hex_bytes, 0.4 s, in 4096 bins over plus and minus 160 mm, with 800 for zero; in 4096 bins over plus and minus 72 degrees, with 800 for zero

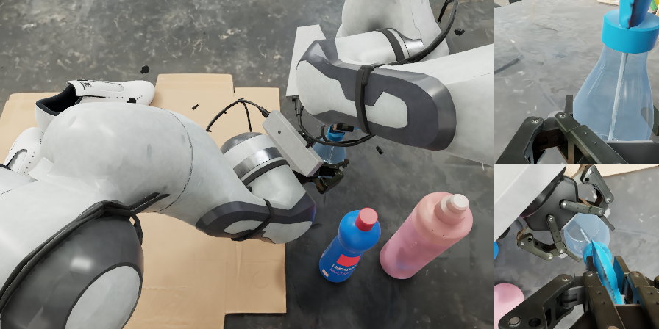R 171 650 457, 1 100 6, 18 -6 98, 22. L 181 768 464, 76 36 54, 58 0 -82, 69. Camera 855, 0 87 49, 100 0 0

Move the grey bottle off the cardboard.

7FA7FE8047FE7F08DBFFC800800800800800800AB0
